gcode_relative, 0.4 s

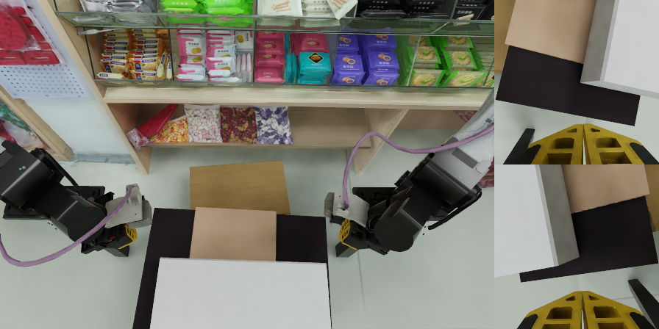R -98 -238 587, -9 47 -88, 96 -20 -21, 0. L -96 194 585, -8 -47 -88, -96 -19 19, 0. Camera -276 -25 1260, 45 -2 -89, 0 -100 2

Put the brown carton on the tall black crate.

T1 G91 G1 X46.1 Y4.7 Z-1.9 A-1.0 B2.7 C-7.6 S0.0
T2 G91 G1 X46.2 Y2.7 Z-2.1 A1.4 B2.5 C7.7 S0.0
